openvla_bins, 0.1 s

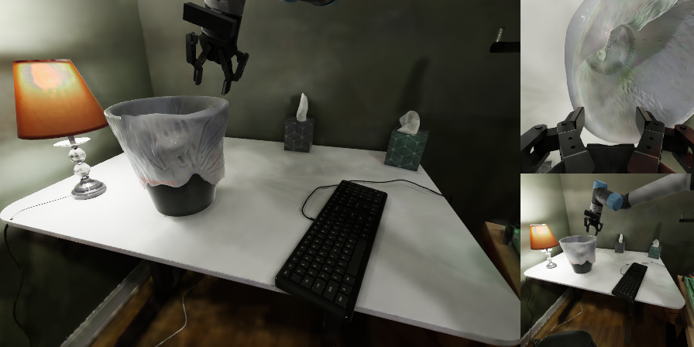R -114 -213 580, -28 70 65, -93 -36 -1, 58. Camera 389, 0 -90 -44

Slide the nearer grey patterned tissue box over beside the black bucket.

144 128 138 125 133 132 175
